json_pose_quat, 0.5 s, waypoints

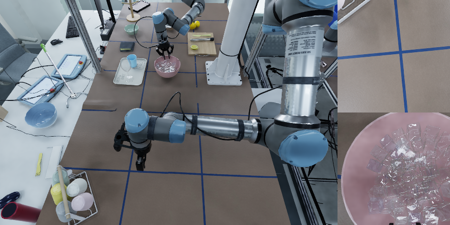R 436 -60 100, -18 10 -98, 98 12 -17, 33. L 494 806 232, 3 1 -100, -8 -100 -1, 88. Camera 366 1113 1017, 3 -58 -82, -100 -4 -1
{"right": {"position": [0.436, -0.060, 0.100], "rotation": [0.099, -0.664, -0.741, 0.024], "gripper": 0.033}, "left": {"position": [0.494, 0.806, 0.232], "rotation": [0.005, -0.999, 0.041, -0.014], "gripper": 0.088}}

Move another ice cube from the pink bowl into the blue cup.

{"right": {"position": [0.432, -0.059, 0.088], "rotation": [0.099, -0.664, -0.741, 0.026], "gripper": 0.000}}
